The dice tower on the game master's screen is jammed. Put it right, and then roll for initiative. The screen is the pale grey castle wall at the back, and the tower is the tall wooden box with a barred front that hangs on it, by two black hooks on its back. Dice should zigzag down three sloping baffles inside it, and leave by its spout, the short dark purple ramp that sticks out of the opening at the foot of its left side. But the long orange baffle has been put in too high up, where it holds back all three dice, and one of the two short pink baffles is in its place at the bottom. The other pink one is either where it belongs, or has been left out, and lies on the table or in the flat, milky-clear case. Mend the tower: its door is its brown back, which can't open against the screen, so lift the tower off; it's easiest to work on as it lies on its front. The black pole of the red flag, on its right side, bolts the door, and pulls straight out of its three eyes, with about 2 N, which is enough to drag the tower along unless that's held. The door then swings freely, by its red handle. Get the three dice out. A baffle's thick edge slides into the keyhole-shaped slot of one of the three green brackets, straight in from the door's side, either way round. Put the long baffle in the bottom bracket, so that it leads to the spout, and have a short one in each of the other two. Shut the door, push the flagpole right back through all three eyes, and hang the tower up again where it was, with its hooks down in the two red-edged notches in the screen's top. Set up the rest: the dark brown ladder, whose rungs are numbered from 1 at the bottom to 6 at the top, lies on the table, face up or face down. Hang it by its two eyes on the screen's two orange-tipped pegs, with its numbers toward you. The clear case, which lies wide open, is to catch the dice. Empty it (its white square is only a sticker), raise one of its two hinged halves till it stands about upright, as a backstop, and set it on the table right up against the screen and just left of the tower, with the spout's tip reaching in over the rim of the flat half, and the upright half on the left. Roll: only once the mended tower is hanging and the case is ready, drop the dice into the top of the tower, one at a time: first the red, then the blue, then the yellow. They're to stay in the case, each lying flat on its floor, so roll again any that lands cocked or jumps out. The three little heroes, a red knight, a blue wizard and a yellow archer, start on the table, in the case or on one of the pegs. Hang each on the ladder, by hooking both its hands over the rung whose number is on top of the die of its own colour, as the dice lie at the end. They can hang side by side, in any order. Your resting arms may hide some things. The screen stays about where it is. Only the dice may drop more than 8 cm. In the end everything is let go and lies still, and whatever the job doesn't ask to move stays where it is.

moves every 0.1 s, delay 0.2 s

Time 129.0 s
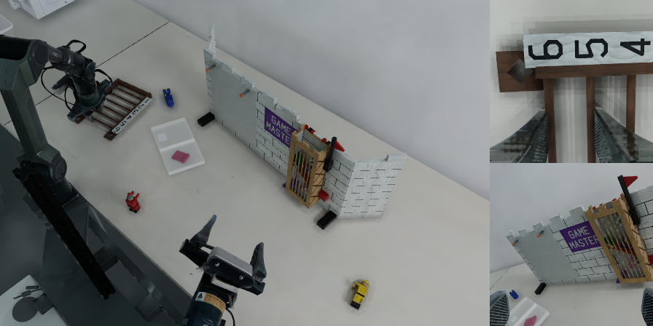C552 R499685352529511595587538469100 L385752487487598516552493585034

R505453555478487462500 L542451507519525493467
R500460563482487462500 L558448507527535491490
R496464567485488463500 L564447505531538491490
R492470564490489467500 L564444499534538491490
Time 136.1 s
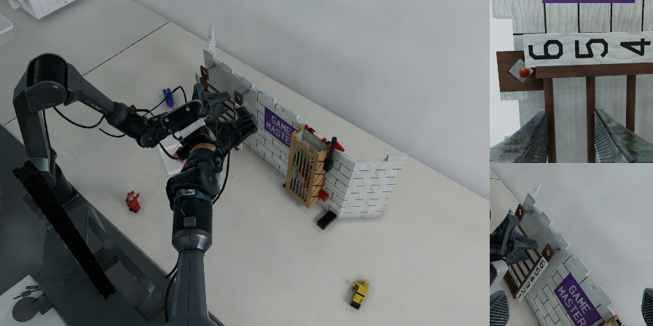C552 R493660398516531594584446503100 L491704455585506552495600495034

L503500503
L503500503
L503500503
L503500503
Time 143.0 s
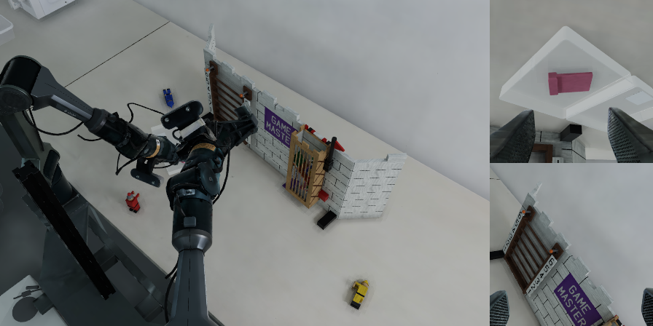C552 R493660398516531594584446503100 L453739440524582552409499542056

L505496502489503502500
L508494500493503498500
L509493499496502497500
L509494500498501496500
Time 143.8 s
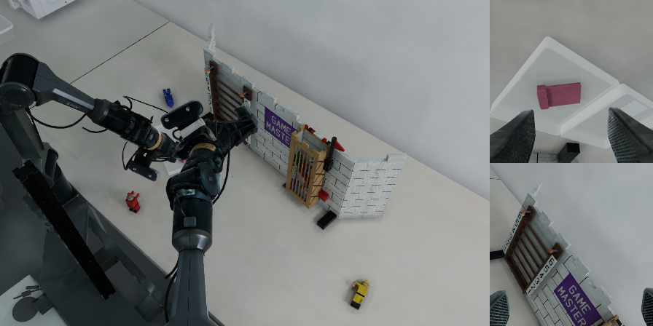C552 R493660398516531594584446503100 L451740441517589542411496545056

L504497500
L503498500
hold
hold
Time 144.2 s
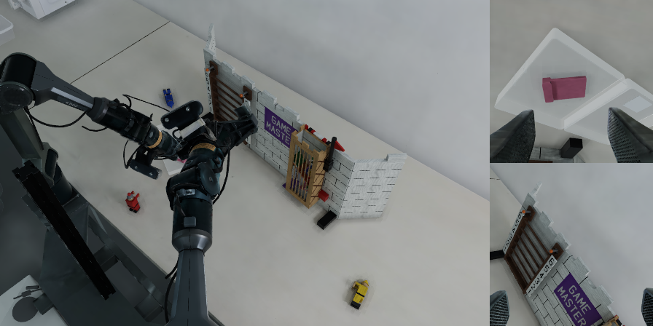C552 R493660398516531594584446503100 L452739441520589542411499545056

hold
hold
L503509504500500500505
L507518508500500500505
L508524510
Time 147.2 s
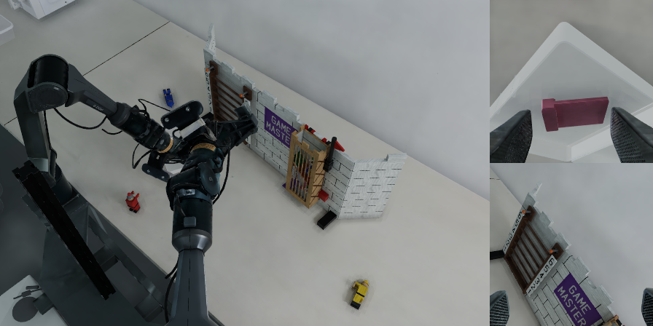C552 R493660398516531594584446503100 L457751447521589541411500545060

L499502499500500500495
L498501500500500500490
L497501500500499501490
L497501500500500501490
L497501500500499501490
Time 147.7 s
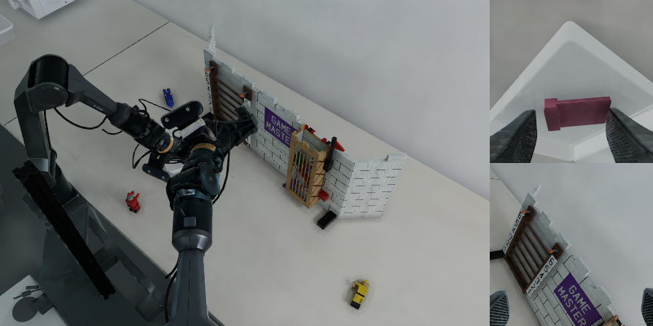C552 R493660398516531594584446503100 L457751447522588541411501545049

L497501500500499501490
L497501500500499501490
L497501500500499501495
L497501501500499501495
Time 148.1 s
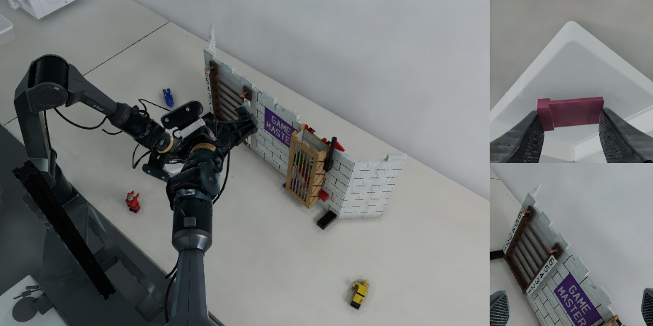C552 R493660398516531594584446503100 L457751447522588541411501545043

L496486502500498500495
L495472503500497500505
L482468516499482500500
L474466531499467497500
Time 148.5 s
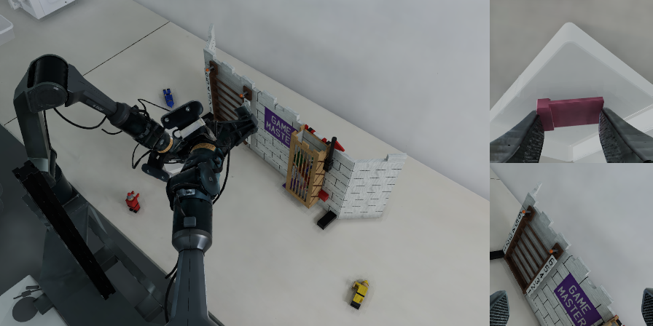C552 R493660398516531594584446503100 L455750447518589541410498543043

L466470539499455495500
L461474538499450494500
L459478532500449494500
L458481527500448494500
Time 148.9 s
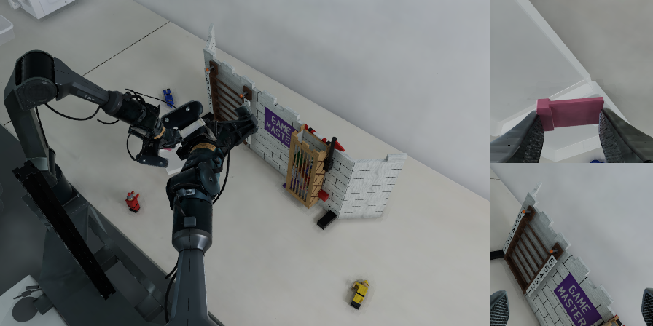C552 R493660398516531594584446503100 L441744457497590543400496503043

L458486522501448494500
L458490519502448494500
L459495515504448495500
L459499513504448497500
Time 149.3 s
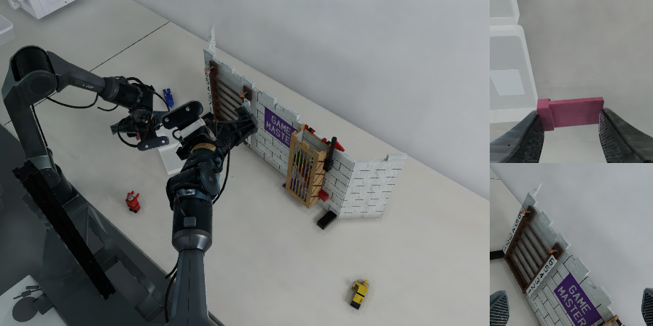C552 R493660398516531594584446503100 L423743463474591533416495447043

L460503509505450499500
L461505506506451500500
L467505503506457501500
L472504501506462502500
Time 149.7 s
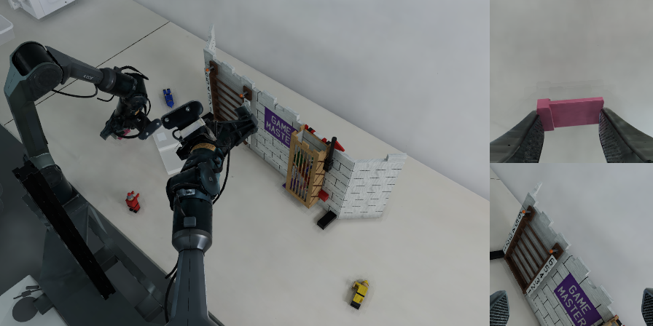C552 R493660398516531594584446503100 L407745464458589515458496409043

L482506501505474501500
L490508503505483500500
L497505505504491499500
L503502507504496498500
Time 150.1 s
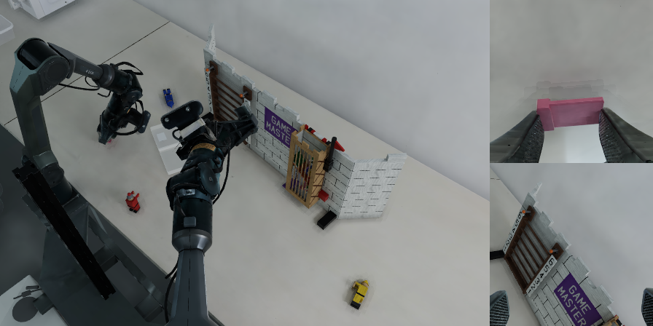C552 R493660398516531594584446503100 L398748462450587502492497400043

L506499509504499497500
L507498509504500496500
L508497509504500496500
L508497509504500496500
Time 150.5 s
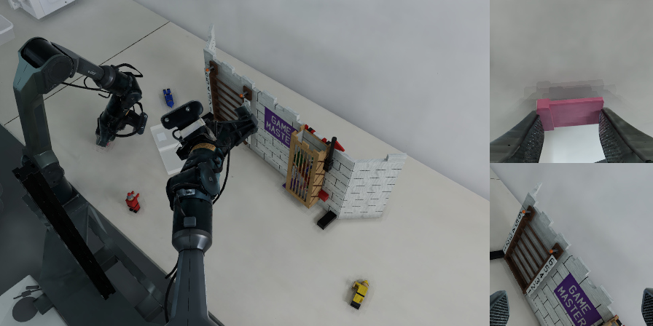C552 R493660398516531594584446503100 L397749462449586500495497400043

L507497509504500497500
L506497508503500497500
L505497506502500498500
L503498504
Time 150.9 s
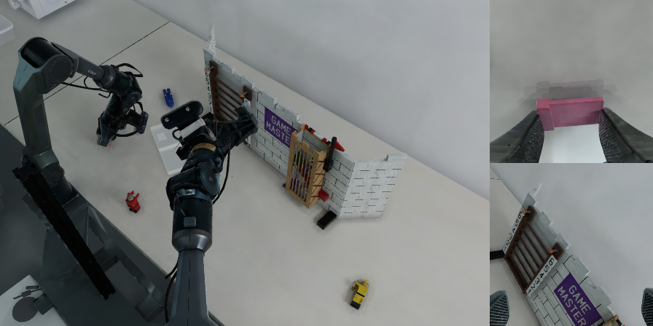C552 R493660398516531594584446503100 L398749463450587501496499400043

L501499502
hold
hold
hold
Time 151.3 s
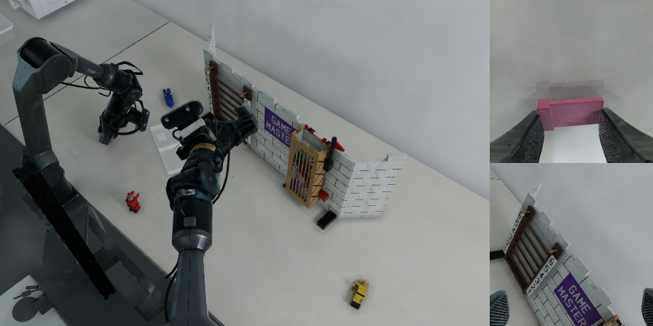C552 R493660398516531594584446503100 L399749464452587502496500400043

L501503500
L502506499500501500500
L502508499
L501510499
L499508498
L498506498
L497505497
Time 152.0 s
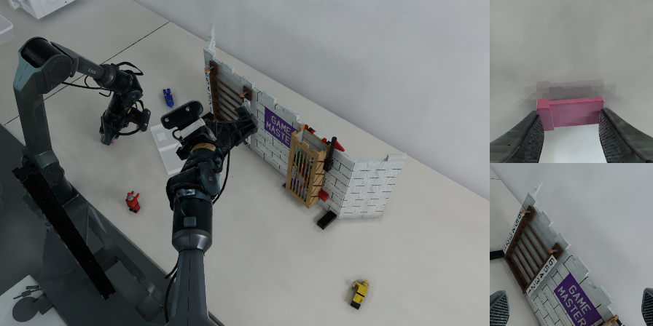C552 R493660398516531594584446503100 L400750465453588503496501400043

L497504497
L497504497500501503534
L497504497499501503534
L498503497499501502523
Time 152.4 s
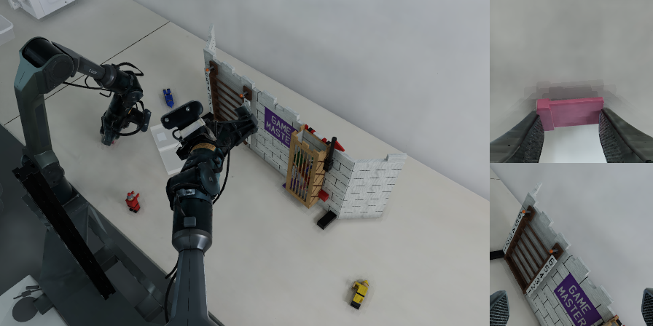C552 R493660398516531594584446503100 L400751465453588503496501400053

L498502498499500501505
L499501498
hold
hold
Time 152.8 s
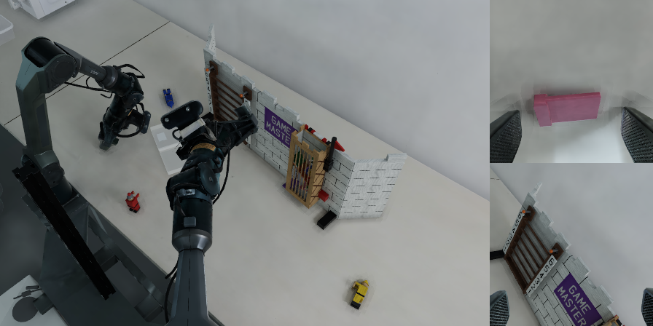C552 R493660398516531594584446503100 L399751464451587503496501400076

L507487500502500499500
L514474499503500499500
L516464497504493497500
L515459495504485495500
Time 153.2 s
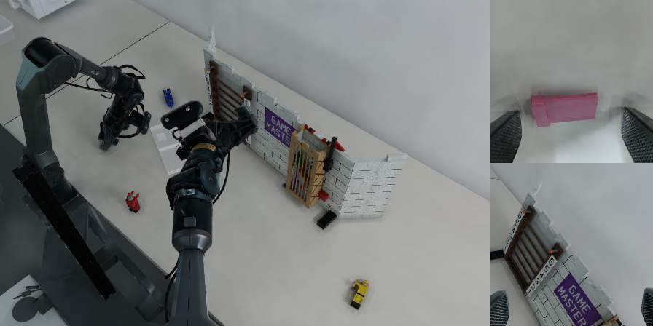C552 R493660398516531594584446503100 L400749464451587504494502400076

L502474490503470492500
L491490486501459491500
L486501484501452491500
L486504483500450492500
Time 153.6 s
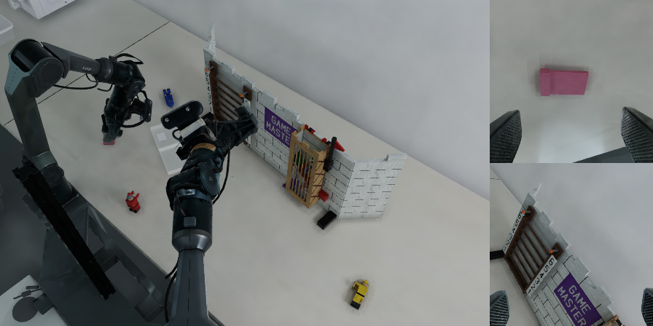C552 R493660398516531594584446503100 L403741462457590497518505402076

L489503484500449492500
L493503486500449492500
L497502489500449493500
L499502491500449493500
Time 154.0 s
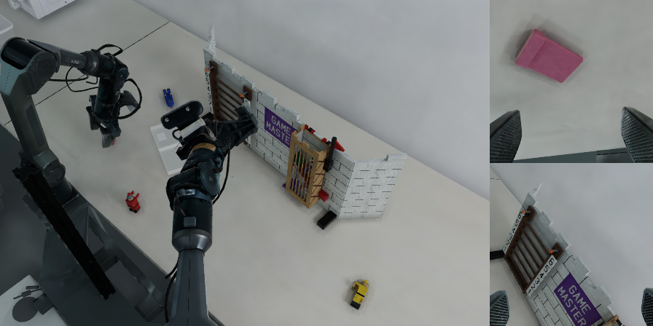C552 R493660398516531594584446503100 L397743456471593476568502427076

L501500494500449494500
L502499496500449494500
L503498499499449495500
L504497501498449495500
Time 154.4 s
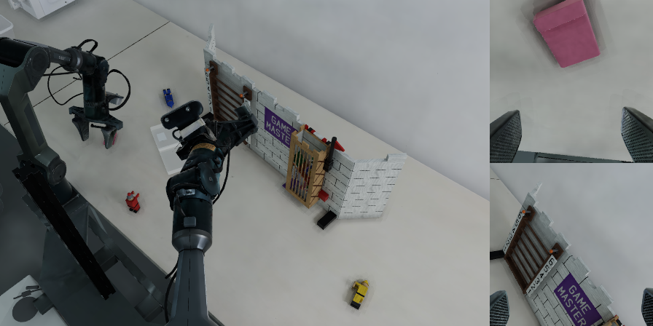C552 R493660398516531594584446503100 L396744453493593464596498474076

L504496505497449495500
L504495507497449495500
L504494510497449495500
L503494512496449495500
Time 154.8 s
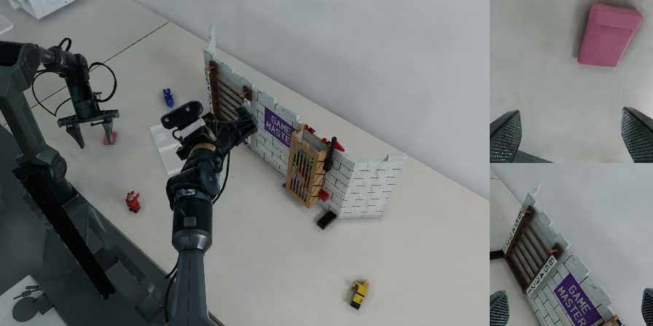C552 R493660398516531594584446503100 L396744453517591463595494529076

L501493516495449495500
L500492518495450495500
L498491520494451494500
L496491520494452494500
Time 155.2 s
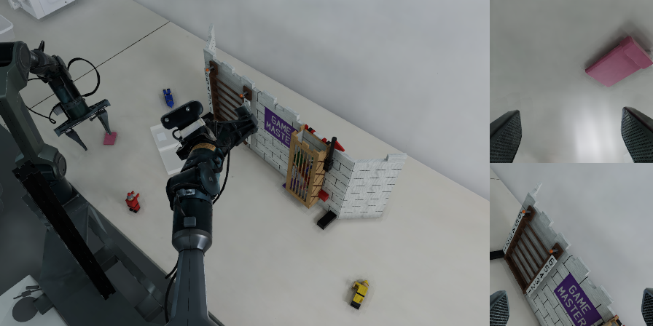C552 R493660398516531594584446503100 L396743456539588472565495576076

L495491519495458494500
L494492518496464495500
L495493515497473496500
L495494513498479496500
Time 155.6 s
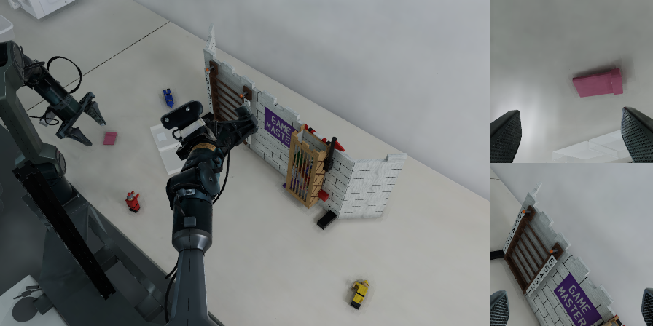C552 R493660398516531594584446503100 L395741460553584487523500597076

L497494509500487497500
L498495507501493499500
L500496505502496499500
L500496504502497500500
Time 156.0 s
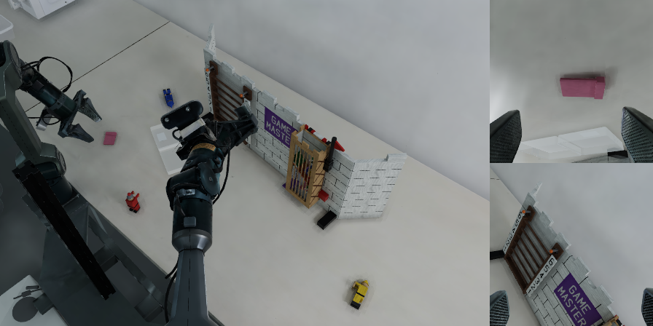C552 R493660398516531594584446503100 L394741462557582493508503600076

L499497504502498500500
L499497504502498500500
L499497504
L500498503
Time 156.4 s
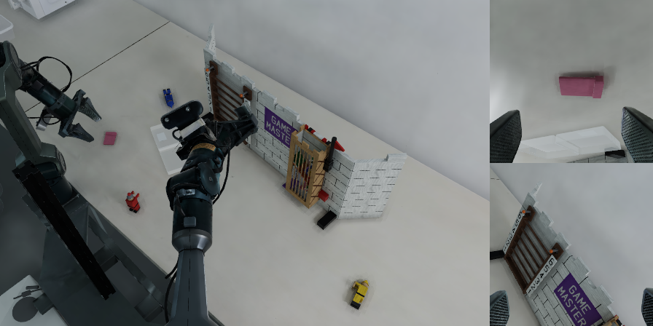C552 R493660398516531594584446503100 L394740462557582494507502600076

L500499502
hold
hold
hold
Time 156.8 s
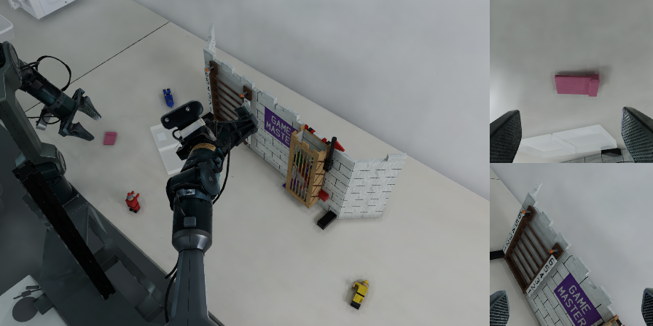C552 R493660398516531594584446503100 L394740463557582496506501600076

L508510503
L516521505
L521528504
L523531501
L519526499
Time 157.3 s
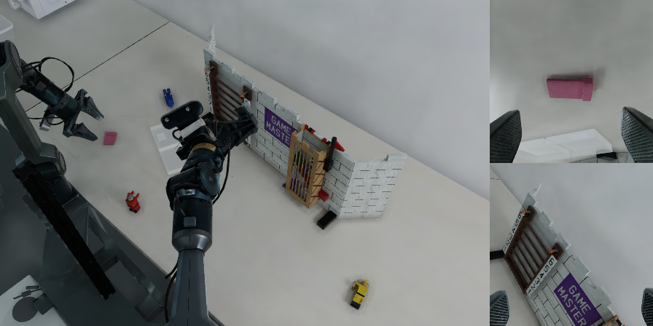C552 R493660398516531594584446503100 L397744465557582498503501600076

L516522498
L510514497
L506509496
L503505496
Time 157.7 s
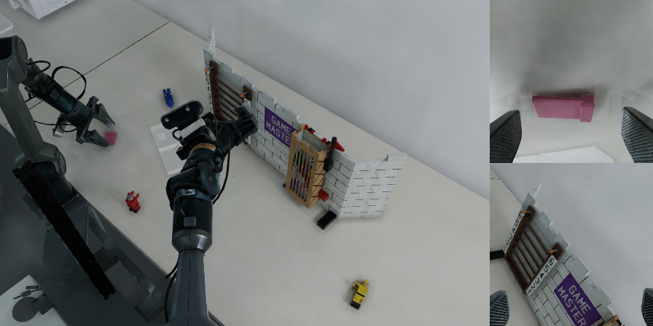C552 R493660398516531594584446503100 L402751466557582498503500600076

L503504495
L503504495
L503503495
L502503496
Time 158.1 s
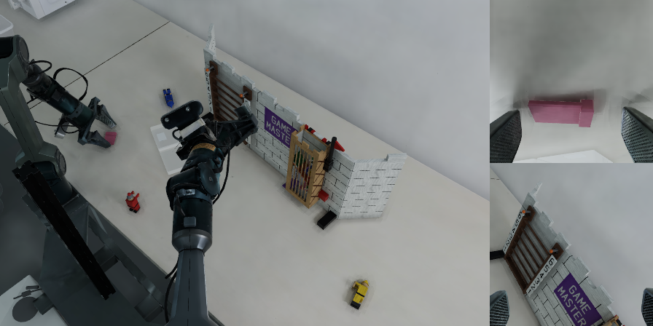C552 R493660398516531594584446503100 L402751466557582498503500600076

L501502497
L501501497
L501501498
L501501498
L500501498
L500501498
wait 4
L500501499500500500495
L500501500500500500495
L499501500501499500490
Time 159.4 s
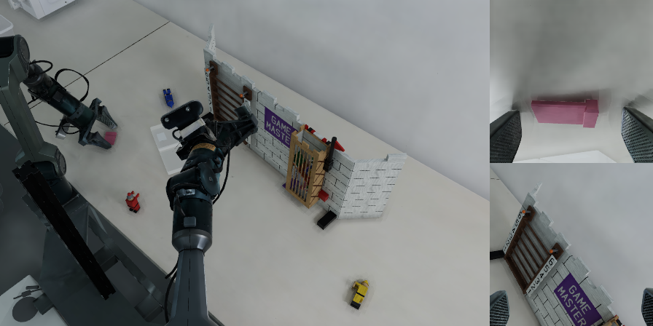C552 R493660398516531594584446503100 L403752465557582497504501600075

L499501501501499500490
L498501502501499501490
L498500503501499501490
L498501502500498501490
